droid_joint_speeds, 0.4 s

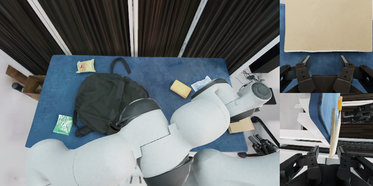R joints -62 57 -29 -111 72 72 52, 206 -627 5, 83 53 -17, 15 9 98, 42. L joints -66 54 3 -74 -6 136 -28, 327 -457 47, 2 -14 -99, -98 -22 1, 59. Camera 95 11 844, 37 0 -93, 5 -100 2

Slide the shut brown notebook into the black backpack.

[0.00, 0.00, 0.00, 0.00, 0.00, 0.00, 0.00, 0.50, 0.00, -0.08, 0.00, -0.05, 0.01, -0.04, 0.00, 0.31]
